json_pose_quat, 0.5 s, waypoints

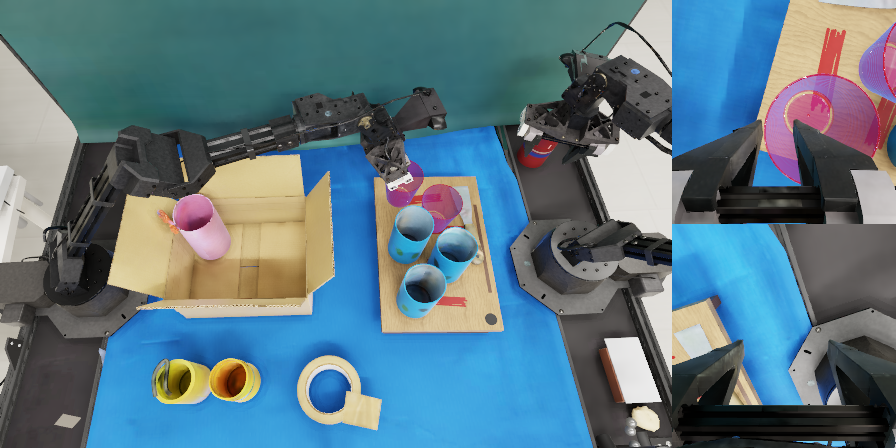R 163 -410 183, 9 -3 -100, -34 -94 0, 59. L 182 -137 136, 11 -41 -91, -97 -24 0, 22. Camera -283 -5 817, 45 -1 -89, -4 -100 -1
{"right": {"position": [0.163, -0.410, 0.183], "rotation": [0.006, 0.984, -0.172, 0.047], "gripper": 0.059}, "left": {"position": [0.182, -0.137, 0.136], "rotation": [0.130, 0.769, -0.602, 0.170], "gripper": 0.022}}

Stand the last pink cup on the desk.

{"right": {"rotation": [0.006, 0.984, -0.174, 0.046], "gripper": 0.060}, "left": {"position": [0.181, -0.118, 0.181], "rotation": [0.133, 0.769, -0.600, 0.174]}}
